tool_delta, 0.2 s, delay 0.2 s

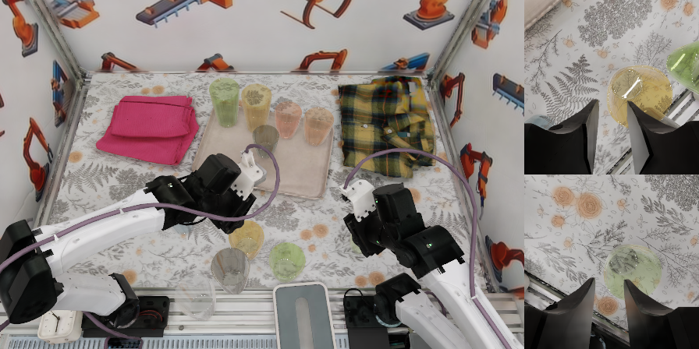R 234 839 318, -29 81 52, 80 -9 59, 29. L -51 827 356, 50 80 33, 66 -10 -75, 29. Camera 960, 1 87 49, 100 -1 0

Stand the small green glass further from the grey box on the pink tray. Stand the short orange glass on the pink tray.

R499499500500500500501 L496500499500498500501
